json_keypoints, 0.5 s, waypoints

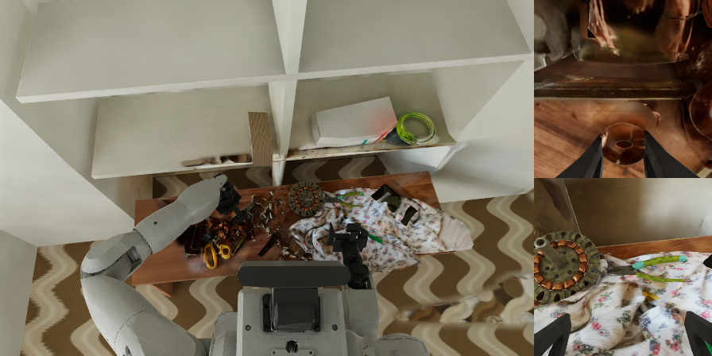R 442 -234 115, 92 3 -40, 1 -100 -4, 89. L 543 191 12, -3 -2 -100, -68 73 0, 29. Camera 37 50 1335, 44 -1 -90, 0 -100 1
{"right": {"points": [331.6, -237.6, 163.4, 440.7, -179.6, 117.5, 442.3, -288.9, 113.5]}, "left": {"points": [546.4, 193.5, 132.0, 526.4, 209.3, 12.2, 559.9, 173.1, 12.0]}}

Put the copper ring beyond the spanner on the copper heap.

{"right": {"points": [330.8, -238.4, 161.7, 439.9, -180.4, 115.6, 441.5, -289.7, 111.6]}, "left": {"points": [543.3, 191.4, 176.0, 527.4, 203.3, 56.0, 554.4, 174.3, 56.1]}}
